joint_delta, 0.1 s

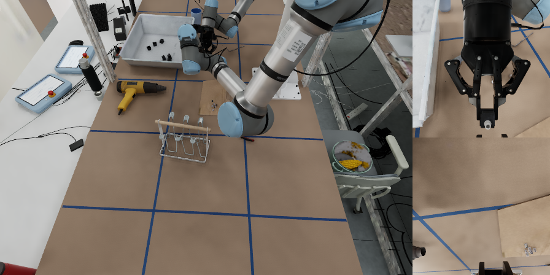R joints 32 -64 86 -22 112 189, 438 -47 128, 15 72 -67, -98 21 0, 24. L joints -40 -130 -86 -133 -136 17, 449 14 193, -13 -59 -80, -98 21 0, 24. Camera 377 1111 1000, 2 -57 -82, -100 -3 0

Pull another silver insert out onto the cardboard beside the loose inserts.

R500500500499500500476 L521483526504526508499
